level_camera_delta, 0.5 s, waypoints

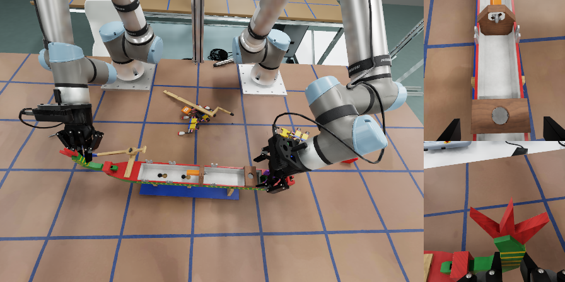R -370 540 232, 2 70 -71, -100 7 5, 23. L 182 553 199, -50 86 2, 4 0 100, 85. Camera 706, 6 86 50, 100 -6 0

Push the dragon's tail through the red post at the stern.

R507501501501500500477 L500500500500500500501
